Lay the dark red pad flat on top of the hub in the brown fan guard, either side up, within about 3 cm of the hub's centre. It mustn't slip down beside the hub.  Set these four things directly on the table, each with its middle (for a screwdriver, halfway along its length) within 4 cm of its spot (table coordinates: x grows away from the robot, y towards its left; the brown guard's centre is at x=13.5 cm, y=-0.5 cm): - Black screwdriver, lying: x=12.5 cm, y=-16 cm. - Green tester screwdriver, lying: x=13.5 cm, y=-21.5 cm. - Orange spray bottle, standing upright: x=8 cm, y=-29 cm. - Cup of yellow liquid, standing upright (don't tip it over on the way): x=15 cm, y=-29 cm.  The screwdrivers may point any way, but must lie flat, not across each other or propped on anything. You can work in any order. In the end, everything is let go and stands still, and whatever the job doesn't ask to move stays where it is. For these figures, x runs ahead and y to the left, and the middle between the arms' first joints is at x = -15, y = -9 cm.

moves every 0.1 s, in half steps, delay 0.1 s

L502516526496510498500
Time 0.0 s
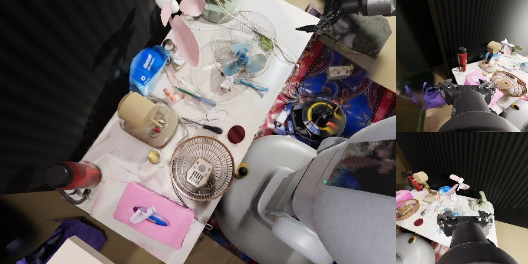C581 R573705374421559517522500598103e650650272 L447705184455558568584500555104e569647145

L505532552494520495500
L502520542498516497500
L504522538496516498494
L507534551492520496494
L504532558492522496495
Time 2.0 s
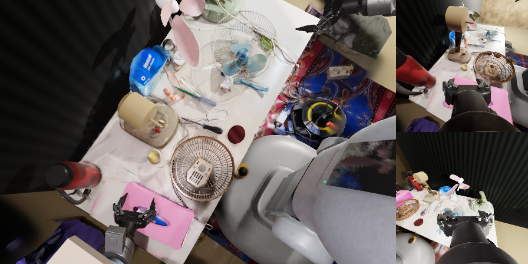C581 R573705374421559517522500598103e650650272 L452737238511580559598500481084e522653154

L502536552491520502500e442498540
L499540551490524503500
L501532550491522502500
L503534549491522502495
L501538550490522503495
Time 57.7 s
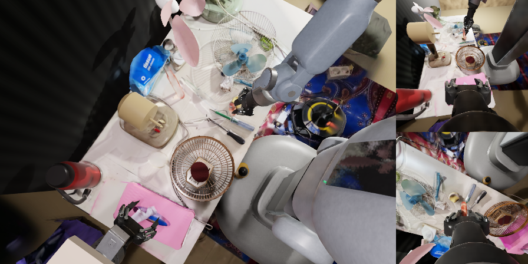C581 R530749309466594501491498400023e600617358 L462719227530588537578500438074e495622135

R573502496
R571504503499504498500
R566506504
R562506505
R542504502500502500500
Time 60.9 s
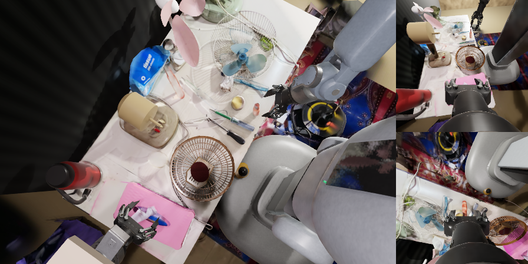C581 R557747312466594503487498401069e619610359 L462719227530588537578500438074e495622135

R537394492
R535394490e582424492
R518436491e554456491
R501478492
hold
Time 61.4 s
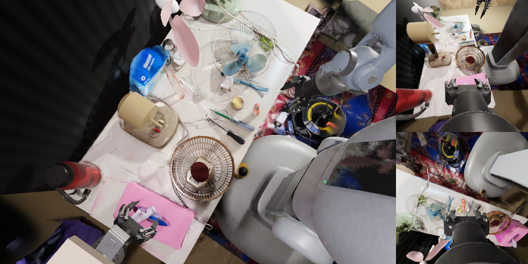C581 R564726311466594502487497401069e634594360 L462719227530588537578500438074e495622135

hold
hold
hold
hold
hold
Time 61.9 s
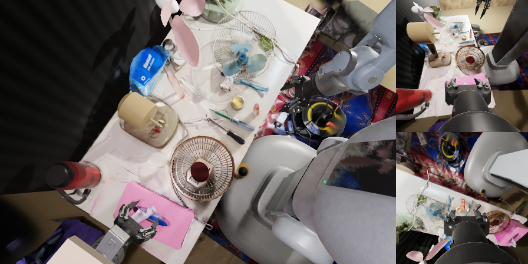C581 R564726311466594502487497401069e634594360 L462719227530588537578500438074e495622135

hold
hold
hold
hold
hold
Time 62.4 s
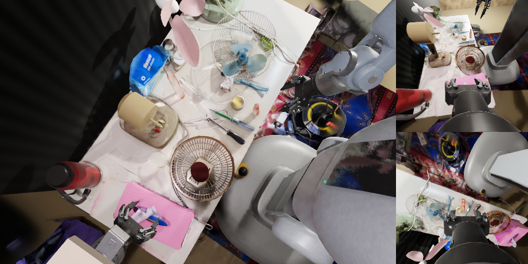C581 R564726311466594502487497401069e634594359 L462719227530588537578500438074e495622135

hold
hold
hold
hold
hold
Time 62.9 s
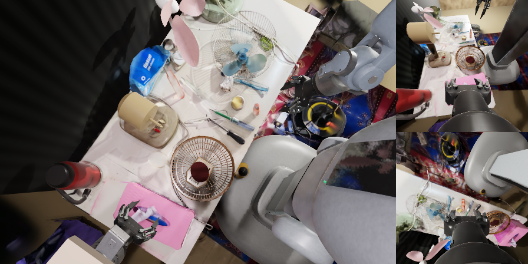C581 R564726311466594502487497401069e634594359 L462719227530588537578500438074e495622135

done
